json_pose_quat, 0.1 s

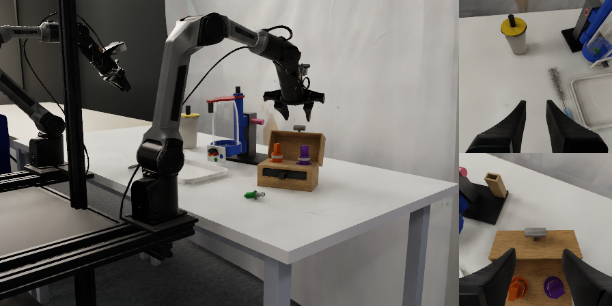R 489 -247 186, 58 26 -77, 43 -90 1, 56. L 245 278 248, 67 -4 -74, -9 -100 -3, 25. Camera -523 -1103 349, 65 73 -20, 75 -66 0
{"right": {"position": [0.489, -0.247, 0.186], "rotation": [0.069, -0.919, -0.208, -0.329], "gripper": 0.056}, "left": {"position": [0.245, 0.278, 0.248], "rotation": [0.002, 0.932, -0.046, 0.358], "gripper": 0.025}}

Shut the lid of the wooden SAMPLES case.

{"right": {"position": [0.496, -0.239, 0.183], "rotation": [0.076, -0.916, -0.214, -0.330]}, "left": {"gripper": 0.026}}
